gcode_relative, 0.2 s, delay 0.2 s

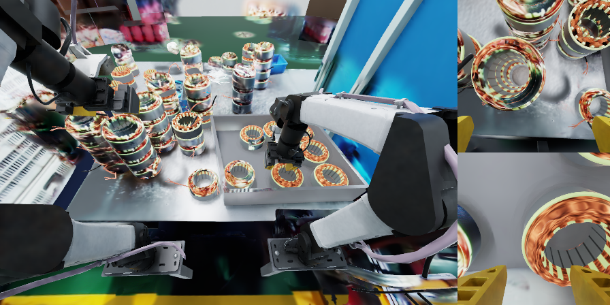R 242 -182 105, -1 -1 -100, -8 -100 1, 50. L 268 276 319, 47 0 -89, 2 -100 1, 94. Camera -75 1 567, 64 -2 -77, -2 -100 1

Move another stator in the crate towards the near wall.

T1 G91 G1 X0.4 Y-0.1 Z-8.5
